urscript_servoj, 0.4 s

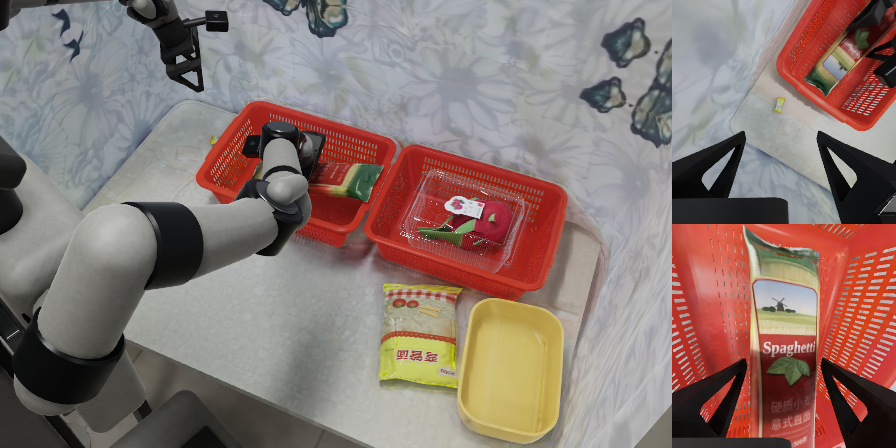R joints -49 -11 -71 -46 -27 20 -49, 531 132 70, 25 17 -95, 83 47 30, 90. L joints -73 54 -79 -63 54 35 -43, 487 395 203, 23 -21 -95, -55 -84 5, 89. Camera -68 -577 1101, 43 44 -79, 72 -69 0
servoj([-0.8627, -0.1962, -1.2328, -0.8077, -0.4628, 0.3520, -0.8552]) # right
rq_move(0) # right
servoj([-1.2702, 0.9392, -1.3871, -1.0921, 0.9403, 0.6196, -0.7544]) # left
rq_move(2) # left

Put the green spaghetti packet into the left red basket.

servoj([-0.8407, -0.1301, -1.2855, -0.8907, -0.4608, 0.3674, -0.7429]) # right
rq_move(1) # right
